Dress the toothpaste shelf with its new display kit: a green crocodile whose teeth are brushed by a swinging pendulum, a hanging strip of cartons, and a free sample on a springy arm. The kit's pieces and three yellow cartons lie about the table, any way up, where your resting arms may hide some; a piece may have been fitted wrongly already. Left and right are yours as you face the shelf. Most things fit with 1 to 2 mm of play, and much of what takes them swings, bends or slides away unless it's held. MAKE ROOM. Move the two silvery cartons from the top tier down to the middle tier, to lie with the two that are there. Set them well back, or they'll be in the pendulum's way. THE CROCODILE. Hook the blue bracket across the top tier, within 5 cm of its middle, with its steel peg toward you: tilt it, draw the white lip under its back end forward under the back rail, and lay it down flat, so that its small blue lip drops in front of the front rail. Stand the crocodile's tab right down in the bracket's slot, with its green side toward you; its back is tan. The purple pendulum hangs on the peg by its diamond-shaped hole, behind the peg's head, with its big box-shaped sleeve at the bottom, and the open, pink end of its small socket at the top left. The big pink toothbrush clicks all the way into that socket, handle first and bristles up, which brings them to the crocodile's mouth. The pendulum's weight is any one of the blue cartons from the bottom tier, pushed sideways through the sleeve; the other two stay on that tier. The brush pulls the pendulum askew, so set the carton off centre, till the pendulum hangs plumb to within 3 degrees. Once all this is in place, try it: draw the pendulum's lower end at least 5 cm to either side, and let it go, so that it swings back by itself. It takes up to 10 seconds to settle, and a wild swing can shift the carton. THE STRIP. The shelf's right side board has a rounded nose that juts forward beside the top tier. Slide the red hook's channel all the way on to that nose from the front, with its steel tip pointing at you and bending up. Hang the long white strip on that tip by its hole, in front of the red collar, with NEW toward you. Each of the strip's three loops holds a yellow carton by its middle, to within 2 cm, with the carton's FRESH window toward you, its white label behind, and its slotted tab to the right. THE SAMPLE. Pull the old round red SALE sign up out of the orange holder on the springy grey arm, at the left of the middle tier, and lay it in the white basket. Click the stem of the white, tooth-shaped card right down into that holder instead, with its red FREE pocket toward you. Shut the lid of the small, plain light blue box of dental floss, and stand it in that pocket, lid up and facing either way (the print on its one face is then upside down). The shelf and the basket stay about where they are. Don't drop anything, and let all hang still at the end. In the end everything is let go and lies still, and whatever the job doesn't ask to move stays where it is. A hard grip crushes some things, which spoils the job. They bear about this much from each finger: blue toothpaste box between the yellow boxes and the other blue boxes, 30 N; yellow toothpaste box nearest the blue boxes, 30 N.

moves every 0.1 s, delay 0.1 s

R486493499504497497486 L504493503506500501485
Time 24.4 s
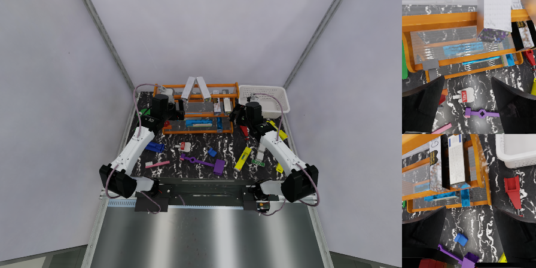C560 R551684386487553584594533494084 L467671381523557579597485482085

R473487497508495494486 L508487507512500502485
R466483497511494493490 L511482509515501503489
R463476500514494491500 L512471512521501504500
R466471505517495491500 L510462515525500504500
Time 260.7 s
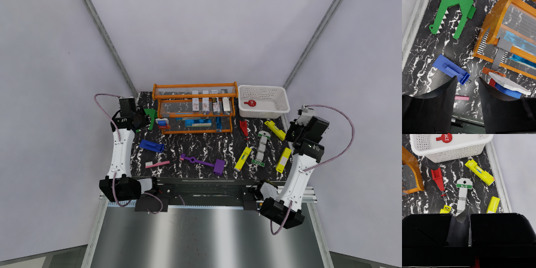C560 R610670354520557580597500476000 L423679368487578561590484540039

L485517487491474488500
L483522487490473489500
L483525487489473489500
L482528485488473489500
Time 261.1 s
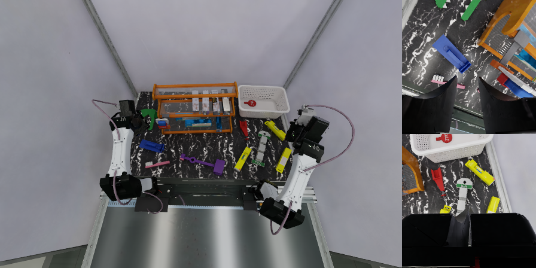C560 R610670354520557580597500476000 L422685361487588546579481558039

L483530485488473489500
L484531485487473490500
L487534490487473491500
L490537495488474492500
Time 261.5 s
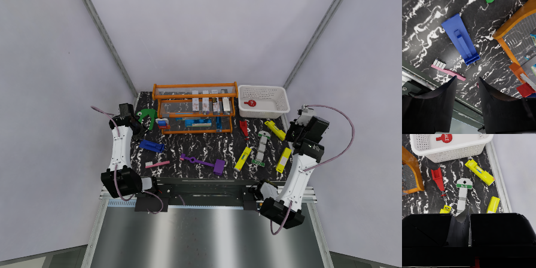C560 R610670354520557580597500476000 L419694354488595527564486576039

L495541504489475493500
L497542510490476496500
L498538516493478498500
L497533520496480500500
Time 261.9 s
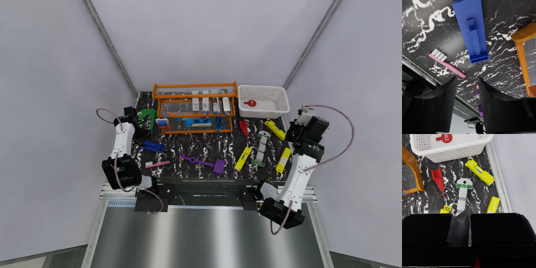C560 R610670354520557580597500476000 L420707351493599508548496588039

L497527522499483501500
L495521523501485502500
L494518521502487503500
L494516519502488503500
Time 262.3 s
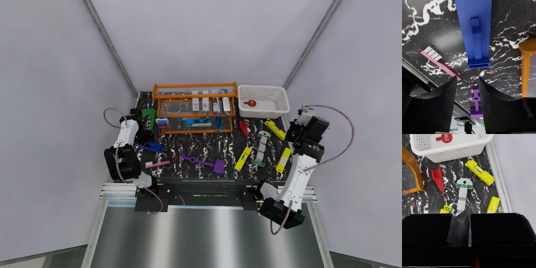C560 R610670354520557580597500476000 L422715353495600499538503592039

L494514518502490503500
L493513517502490503500
L493513516502491503500
L492512516502491503500
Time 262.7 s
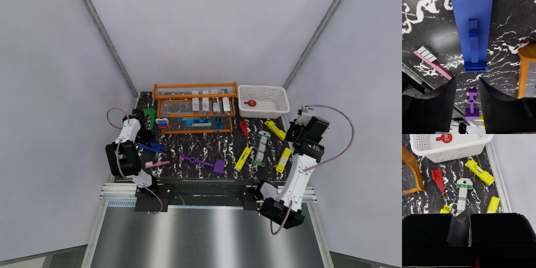C560 R610670354520557580597500476000 L423718355496600497534504594039

L493512516502492503500
L492510514502493503500
L492507514503494504500
L491504513504494504500
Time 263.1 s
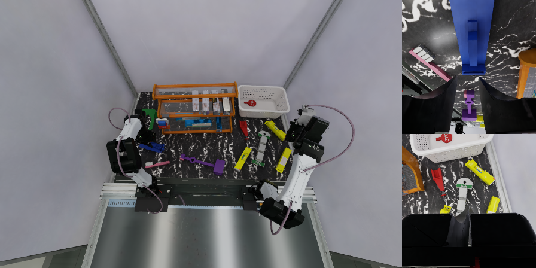C560 R610670354520557580597500476000 L424721356496600495531506595039

L491503513504494504500
L491503512504495504500
L490503512504495504500
L490503512503495504500
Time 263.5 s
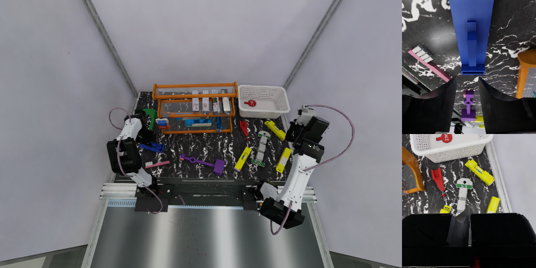C560 R610670354520557580597500476000 L424721356496600495530506595039

L491503512503495503500
L491503512503495503500
L491503512503495503500
L491503512503495503500
L491503512504495503500
L491502511504496503500
L492500510504497503500
L494499507503497502500
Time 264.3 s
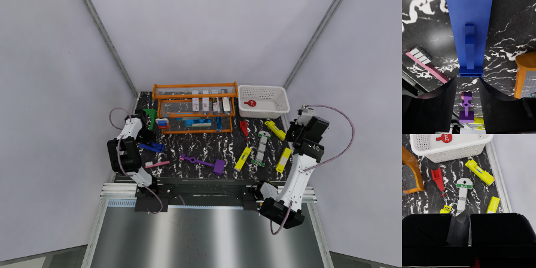C560 R610670354520557580597500476000 L423722358495600496529505596039

L494499506502498502500
L494499506502498502500
L495499506502498502500
L495499506502498502500
L494499506502498502500
L494499506502498501500
L495499506502498501500
L495499506502498501500
L496499506502498501500
L495499506502498501500
L495499506502498501500
L495499506502498501500
L495499506502498501500
L495499506502498501500
L496499506
L496498505
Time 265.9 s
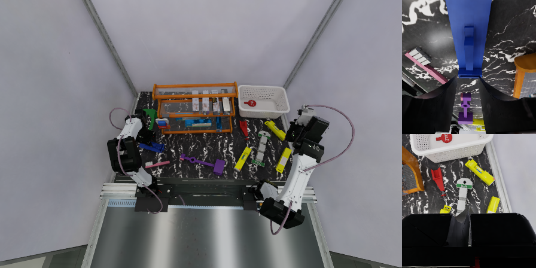C560 R610670354520557580597500476000 L423722358494600496528505596039

L497498504
L497497504
L497497504
L497497503
L497497503
L497497503
L497497503
L497497503
L497498503
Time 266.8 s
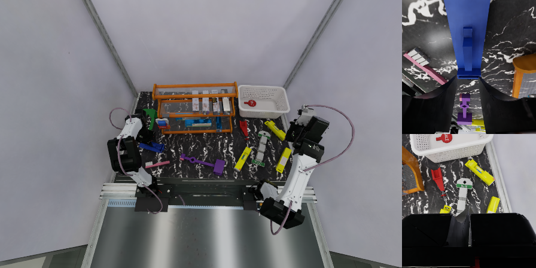C560 R610670354520557580597500476000 L423722359494600497527505596039

L498498502
L498499501
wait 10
L498511500501499501500
L496519500502498501500
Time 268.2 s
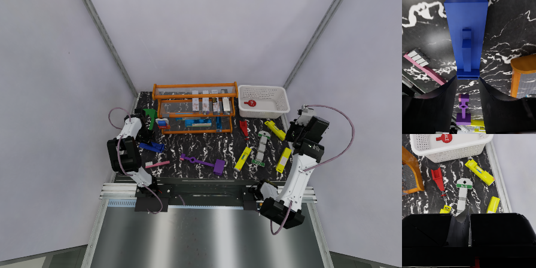C560 R610670354520557580597500476000 L422722359493600498526504596039

L495526499502497501500
L497528495
L498526495498499500500
L500523495
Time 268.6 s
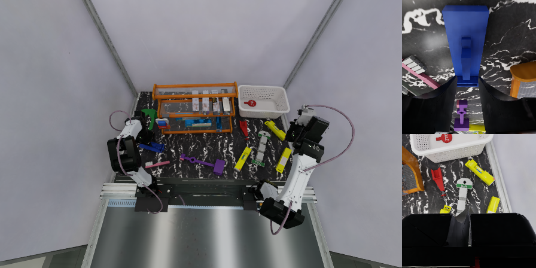C560 R610670354520557580597500476000 L420727360492600500524502597039

L500518495
L501516492
L501515491
L501517490496500499500
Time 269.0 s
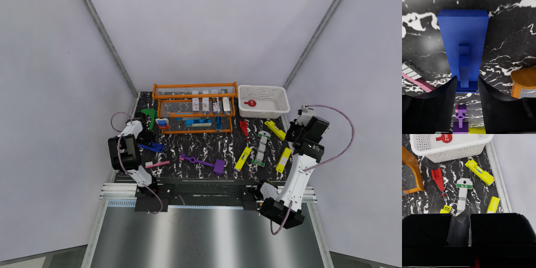C560 R610670354520557580597500476000 L420730361492600501524501597039

L501518489496500499500
L501518489496500499500
L502514489496500499500
L502511490496501499500
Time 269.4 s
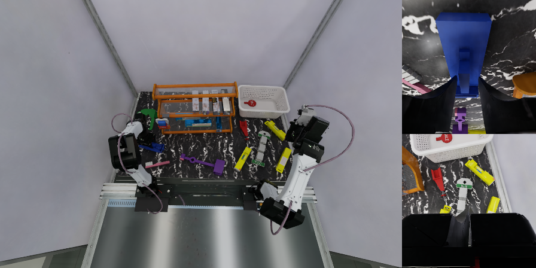C560 R610670354520557580597500476000 L420733360492600500523502597039

L502509490497501499500
L503508491497501499500
L503508490497501499500
L503508490497501499500
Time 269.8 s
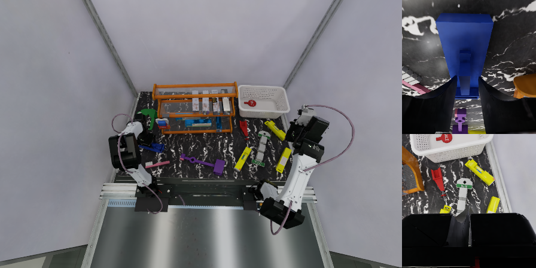C560 R610670354520557580597500476000 L419733360492600500523502597039

L503508490496501499500
L503508489496501499500
L503508489496501499500
L503507490496501499500
L503507490497501499500
L503507490497501499500
L503507490497501499500
L503507490496501499500
L503507490496501499500
L503507491497501499500
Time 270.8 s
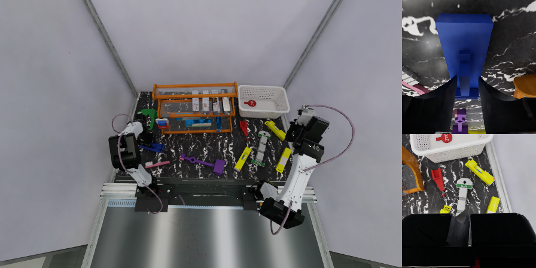C560 R610670354520557580597500476000 L419734360492600500523502597039

L503506491497501499500
L503506491497501499500
L503505492
L502505493
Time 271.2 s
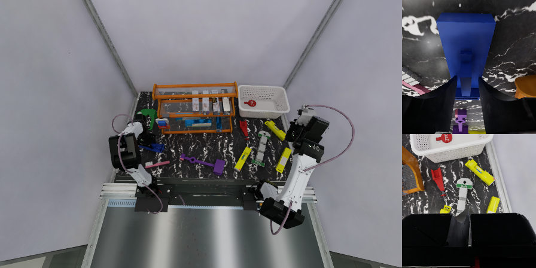C560 R610670354520557580597500476000 L420734360492600500523502597039

L502505493
L502504494
L502504494
L502504494
L502504495
L502503495
L502503496498501500461
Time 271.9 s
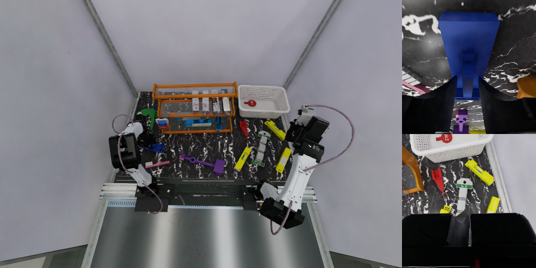C560 R610670354520557580597500476000 L420734359492600499523503597039

L502503496498501500461
L502503496498501500475
L502503495498501500486
L502503496498500500486
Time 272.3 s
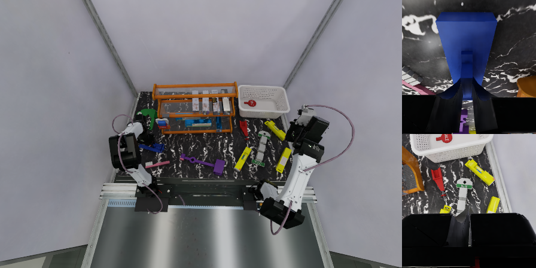C560 R610670354520557580597500476000 L420734359492600499523503597014

L502503496498500500486
L501503496
L501503495
L501503496
L502503496
L502503495
L502503495
L501503496
L501503495
L502503495
L502503496
L502503495
L501503495
L501503495
L502503496
L502503495
L502503496
L501503495
L501503495
L502503496
L502503496
L501503496
L501503495
L502503495
L502503496
L502503495
L505489493499502499490
L508474491500503497490
L510462489501504496490
L517453486506506493490
L524448486510508490490
L529451483512510488490
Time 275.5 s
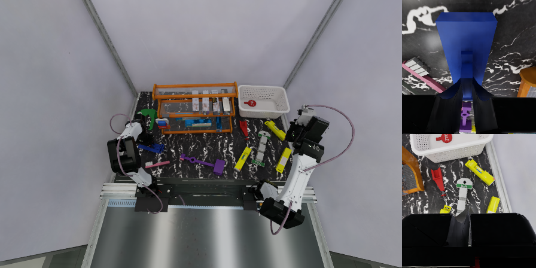C560 R610670354520557580597500476000 L421727356494600500525501597014

L533456478510511486490
L536461474509512485490
L537465473508513484490
R486497501502496496540 L538464473508513484490
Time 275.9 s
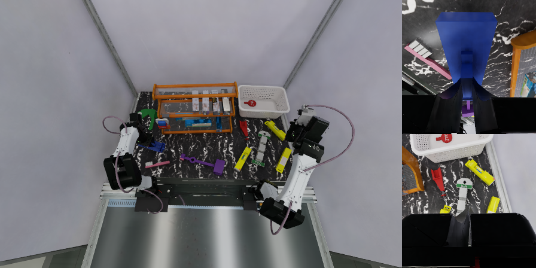C560 R610670354520557580597500476000 L426714351502599513531487594014

R472493503504492493540 L538463474509513484490
R462491503506489491540 L538463474509513484490
R462489502508490490540 L538462474510514483490
R467490503508493490540 L539461475510515483490
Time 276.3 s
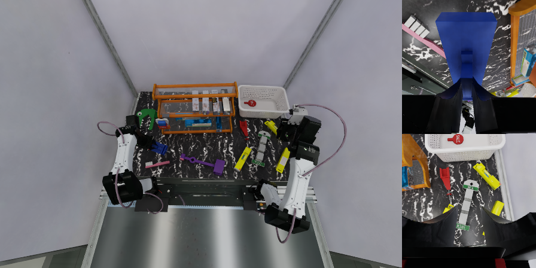C560 R599668354513553584599495488049 L433704344514597521537475589014

R471492504508495490528 L539460477511515483490
R471492505508496489506 L539458478512515483490
R472491505508497489500 L539453479514515483490
R473489505509497490500 L539452480514515483490
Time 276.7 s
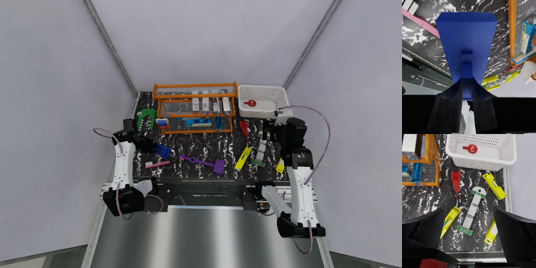C560 R585665355505546589599485502084 L440696337527593526542464583014

R474488506509498490500 L539451480514515483490
R475489506510498490500 L540451479514515483490
R474489506510498490500 L539453479514515483490
R472489507510497489500 L540451481514515482490
